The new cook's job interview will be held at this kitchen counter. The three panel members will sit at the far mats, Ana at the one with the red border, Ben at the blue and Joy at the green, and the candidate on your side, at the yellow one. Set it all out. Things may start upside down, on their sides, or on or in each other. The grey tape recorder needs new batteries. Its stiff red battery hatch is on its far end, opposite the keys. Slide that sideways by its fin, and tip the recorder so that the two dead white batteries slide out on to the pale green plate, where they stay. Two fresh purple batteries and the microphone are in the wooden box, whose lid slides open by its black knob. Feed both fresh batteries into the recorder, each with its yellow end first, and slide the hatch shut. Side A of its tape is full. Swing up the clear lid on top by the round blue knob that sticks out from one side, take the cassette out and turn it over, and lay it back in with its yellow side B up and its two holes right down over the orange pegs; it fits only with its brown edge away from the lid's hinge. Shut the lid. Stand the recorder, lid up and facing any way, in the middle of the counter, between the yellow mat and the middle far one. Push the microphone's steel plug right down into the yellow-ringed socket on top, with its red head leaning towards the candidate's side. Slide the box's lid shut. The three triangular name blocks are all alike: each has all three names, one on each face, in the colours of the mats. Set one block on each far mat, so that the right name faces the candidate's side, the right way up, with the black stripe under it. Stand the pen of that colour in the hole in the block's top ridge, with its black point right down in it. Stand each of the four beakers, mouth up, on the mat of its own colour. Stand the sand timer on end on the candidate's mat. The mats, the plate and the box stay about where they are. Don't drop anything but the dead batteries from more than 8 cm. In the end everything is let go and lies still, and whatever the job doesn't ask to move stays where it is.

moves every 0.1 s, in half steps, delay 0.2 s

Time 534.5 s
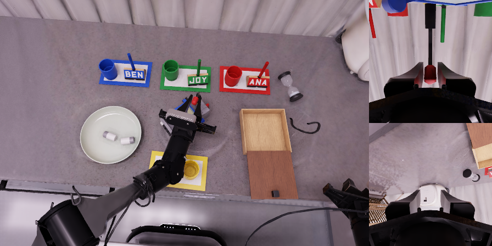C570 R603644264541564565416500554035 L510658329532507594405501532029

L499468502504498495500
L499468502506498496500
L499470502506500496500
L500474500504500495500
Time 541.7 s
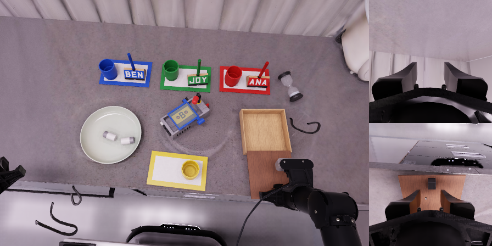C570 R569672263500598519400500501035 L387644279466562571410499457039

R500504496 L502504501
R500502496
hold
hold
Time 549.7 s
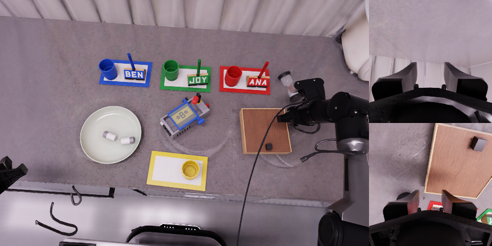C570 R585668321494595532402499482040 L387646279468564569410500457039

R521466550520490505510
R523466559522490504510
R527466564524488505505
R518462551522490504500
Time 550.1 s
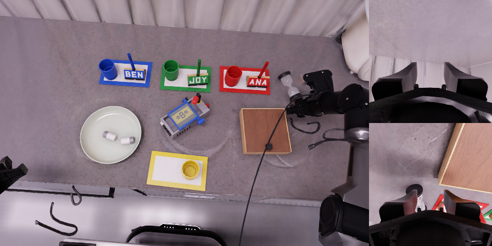C570 R593670329492593537403500478048 L387646279468564569410500457039

R509466542521492503509
R501466536520492505509
R498464537520494505505
R497460534521494503500
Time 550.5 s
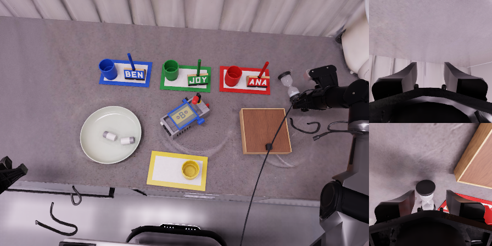C570 R599674337489591540404500474057 L387646279468564569410500457039

R495454529521496503500
R492446523519496502500
R488446521518496504508
R487446518516498503508
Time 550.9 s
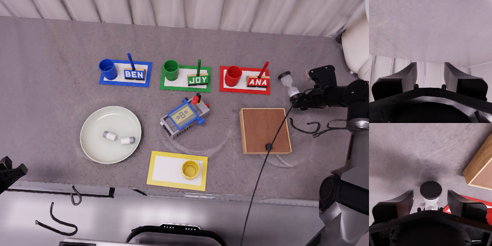C570 R601679340487590542404500471059 L387646279468564569410500457039

R483450516515498505500
R486452516515498505500
R486448516515498505500
R484442515516498503500
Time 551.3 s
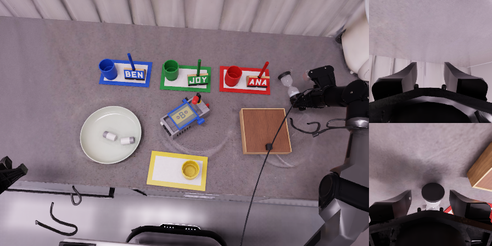C570 R601681341487590542404499471067 L387646279468564569410500457039

R482436514516498503500
R483432512516498503500
R481432511516498503500
R481432511516498503500
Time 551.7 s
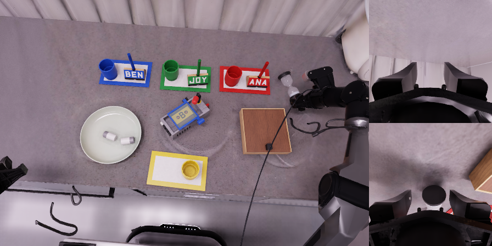C570 R602682342486590541404499471067 L387646279468564569410500457039

R481434511516498503500
R485438508514498502500
R488450506511498501500
R492470503506500501500
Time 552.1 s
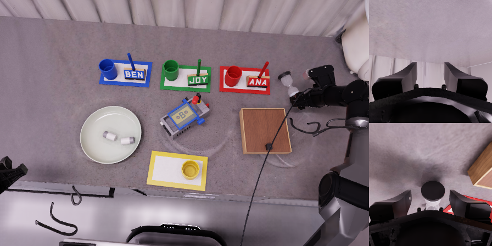C570 R601680343485588544405498470067 L387646279468564569410500457039

R494490499
R496502498
R496506498
R496506498
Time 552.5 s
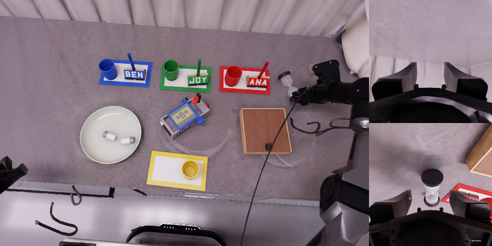C570 R600674344485586548405500470067 L387646279468564569410500457039

R496506498
R496504498
R498504499
R498506499
R499504497
R499504497
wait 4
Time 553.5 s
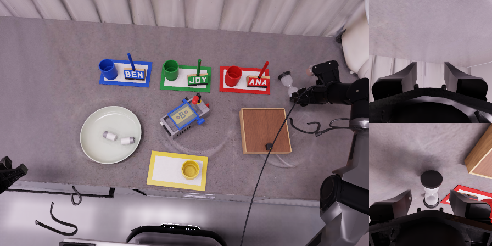C570 R600674343485587548405499470067 L387646279468564569410500457039

R496506509501500498500
R492512516503498499500
R492520523
R496530527
R498538528
R500538529
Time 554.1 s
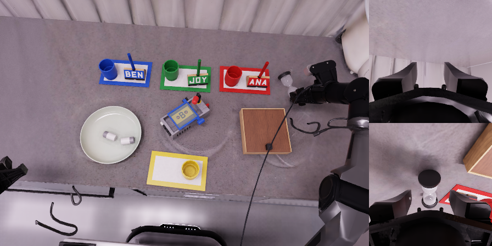C570 R599676344484587547405499469067 L387646279468564569410500457039

R499534530
R501532531
R502530528
R507530523503502499500
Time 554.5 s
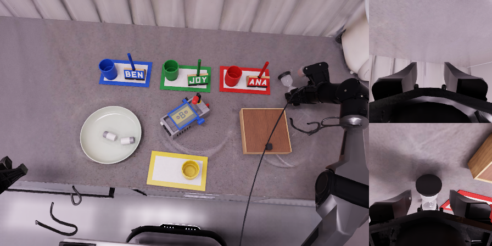C570 R598682347484587547405499469067 L387646279468564569410500457039

R507520519
R507510514
R506500512
R504496511
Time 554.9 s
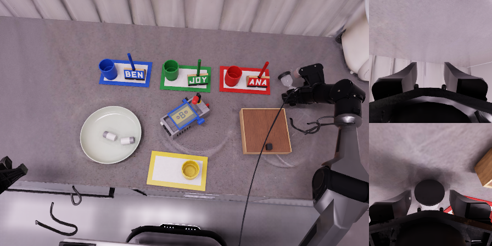C570 R597687349484587546405498470067 L387646279468564569410500457039

R504496511
R506496512
R505498509504502497460
R503500504501500498460
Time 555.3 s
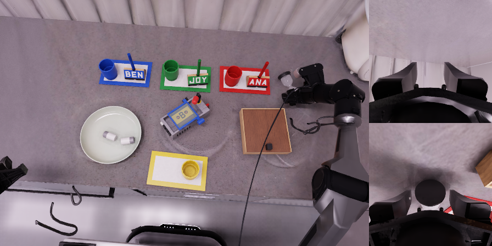C570 R598687349484587547405499470067 L387646279468564569410500457039

R502502501501500498460
R500502500500500500460
R500502500500500500460
R501502498498500499460
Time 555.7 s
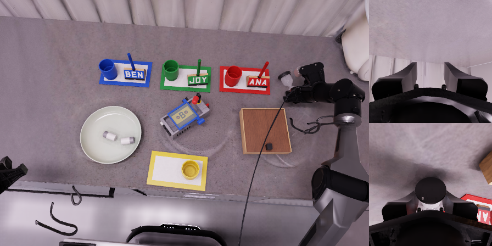C570 R598686350485586548405500470041 L387646279468564569410500457039

R498486495
R495472491495500502490
R498462495497500501490
R501458498501500498490
R503472499
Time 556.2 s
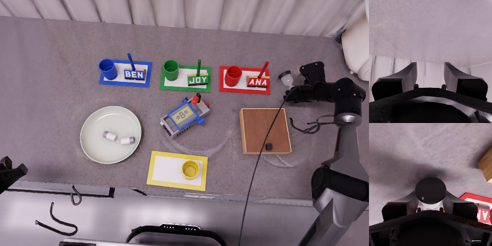C570 R598685350484587548404499470041 L387646279468564569410500457039

R502482496
R500486496
R500488496
R500488496
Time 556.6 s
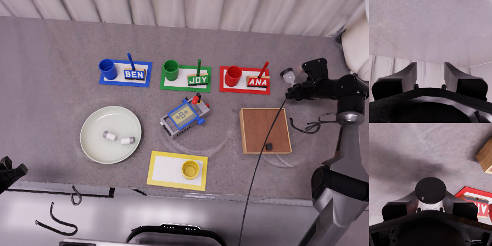C570 R598682351485586548404500471041 L387646279468564569410500457039

R499488497
R499488497
R499488497
R501492498
R500492500
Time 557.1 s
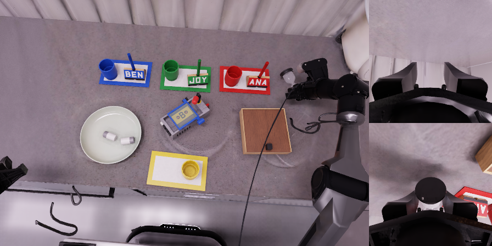C570 R598682350485587547404500471041 L387646279468564569410500457039

R500494500
hold
hold
hold
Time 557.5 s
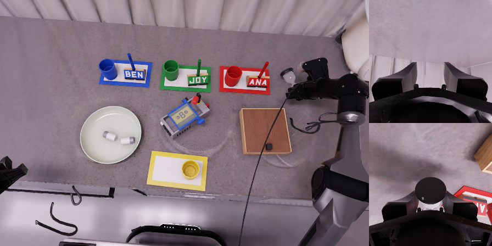C570 R598681350485587548404500470041 L387646279468564569410500457039

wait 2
R501490503508506497490 L513498506506498496500
R500480504516512494490 L525494512514498493500
R492462498523516493490 L550490521520504490500
R486448491528518493490 L566490529523512489500
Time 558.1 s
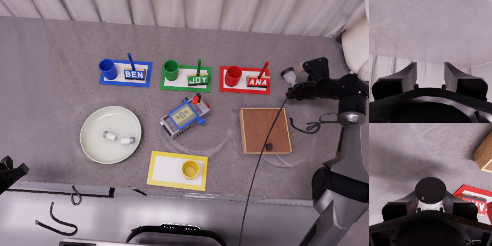C570 R598679350486586549404501472041 L388646280469564570410502457039

R482444487528518493490 L571486527524514491500
R477442483528516491490 L574484526524518491500
R474444481528516491490 L577484525524520491500
R472446480528514491490 L581482525523524493500
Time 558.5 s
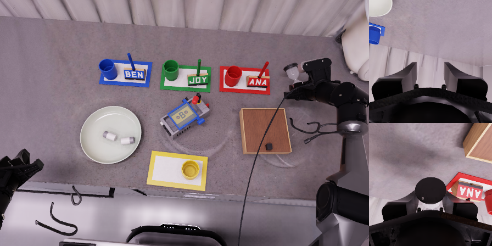C570 R594670347494579561402508480041 L399645284477559578408512464039

R485466490521510492490 L557486516517518497500
R480470491521508492490 L555486515518518495500
R472472489524506491490 L564486515518522495500
R464468483527506490490 L579484520520526494500
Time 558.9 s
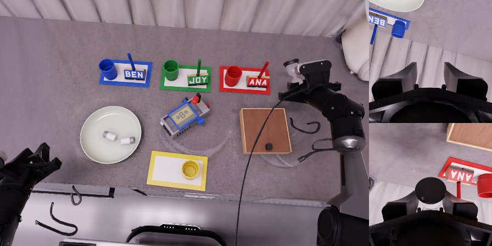C570 R588660343500571570402513486041 L411643288489552585405520475039

R459462485531506490490 L584482520521528492500
R450466485533502491490 L584484520521528492500
R442472486533498491490 L584486518520530492500
R440478487531496490490 L584490518517532492500
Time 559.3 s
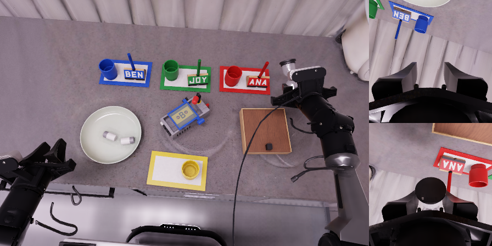C570 R580653338503562579402517490041 L423640291503543590404527491039

R435482487532492493490 L585488516517532492506
R434484486534490494490 L584486513518532491506
R432486485535488492490 L584486513519530489500
R429488486537486493490 L583486513517530488505
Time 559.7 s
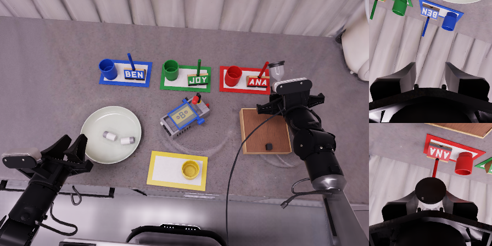C570 R568648332501550587403520489041 L437638294520535592406532509043

R427488485536486495490 L583484513517530488505
R425488486536484495490 L582478510519532487500
R449492496527488495490 L556482504515522492500
R449492496527488495490 L558482503514524489500
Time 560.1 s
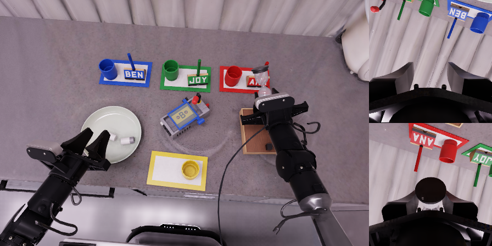C570 R555646327494536593404523485041 L450638298537527589411537526049

R441494490529484496490 L565482502512526488500
R425496485533480496490 L577478506514530484500
R416496480535474497490 L582472504517534484508
R415494478535472497490 L584466504519536483508
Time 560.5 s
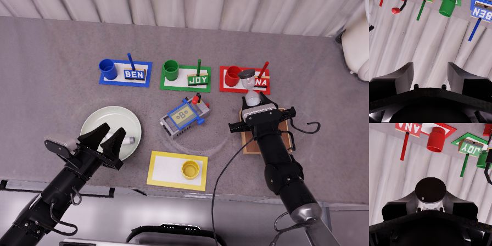C570 R546644323487526596405524480041 L460638300549521585417540539049

R424492479532474498490 L576464503517534484500
R420496478531470499490 L578462504517536484505
R415500473533468500490 L582458505516540481505
R430506480527472499490 L562460500514532484500
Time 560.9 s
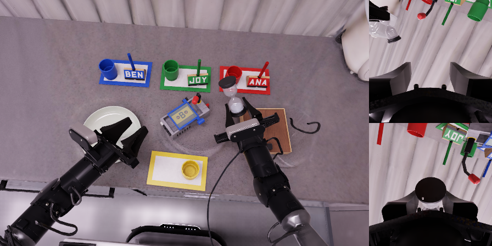C570 R534643318474512596408528472041 L474638302565514575428542555058

R435518483522474500490 L561456502513536482500
R438528486519474498490 L561452507513538482500
R453528491513480500490 L544454505512528484500
R461530495509484500490 L539454505511526485507
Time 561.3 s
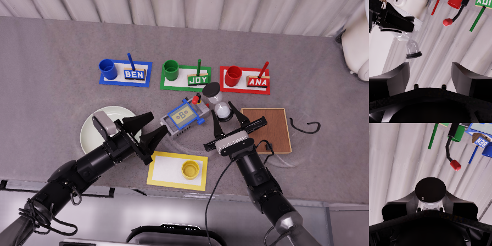C570 R525641314462500592412532464041 L487637304580507559444543571061

R470530497505488498490 L534452507510524485507
R474530499504490500490 L534450512510524483500
R478528500503490499490 L519452507508516484500
R481526502504492500490 L513452506509512486500
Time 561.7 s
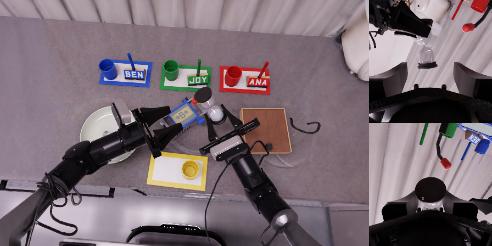C570 R520642312456498590415534460041 L497637306590503544460544580067

R485524504504494500490 L507450508507508486500
R487524505504494502490 L505450509507506486500
R487522505503494499490 L503450508507504486500
R487522505503494499490 L497448505507502486500
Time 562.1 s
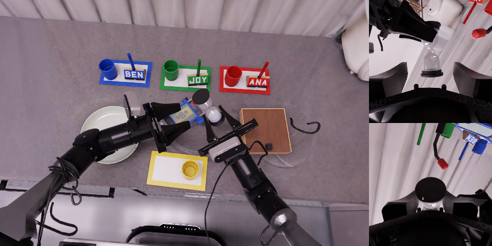C570 R520643312455498589416534459041 L502638308594501534469544584068

R489516504 L495448506506500487500
R493506501 L494448508506498487500
R496496498 L495448511506496487500
R498494499 L490448506506496487500
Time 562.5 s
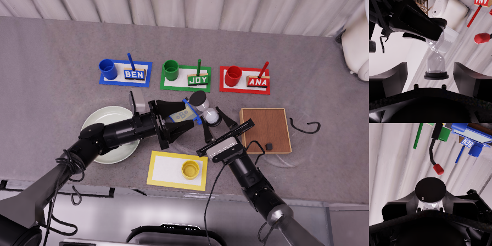C570 R518646312453499588417535457041 L504639309596500529473544586068

L488444503508494488500
L485442499509494486500
L485438499509494486500
L485438499509494486500
